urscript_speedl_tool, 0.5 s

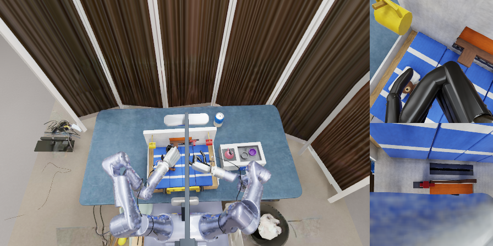R 64 1192 491, -22 34 91, -97 0 -23, 63, tips -22 84 134, -33 135 147, -31 77 88, -46 80 76, -61 81 63. L -100 1177 488, -28 87 41, 84 0 55, 62, tips 23 85 126, 42 137 142, 32 81 73, 48 82 65, 64 82 55. Camera 1389, 0 86 51, 100 0 0

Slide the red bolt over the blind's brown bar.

speedl(in_tool([0.000, 0.000, 0.000, 0.00, 0.00, 0.00]), a=5) # right
rq_move(85) # right
set_thumb([0.000, 0.000, 0.000]) # right
set_index([0.000, 0.000, 0.000]) # right
set_middle([0.000, 0.000, 0.000]) # right
set_ring([0.000, 0.000, 0.000]) # right
set_little([0.000, 0.000, 0.000]) # right
speedl(in_tool([-0.001, 0.001, 0.000, 0.00, 0.00, 0.00]), a=5) # left
rq_move(85) # left
set_thumb([0.000, 0.000, 0.000]) # left
set_index([0.000, 0.000, 0.000]) # left
set_middle([0.000, 0.000, 0.000]) # left
set_ring([0.000, 0.000, 0.000]) # left
set_little([0.000, 0.000, 0.000]) # left
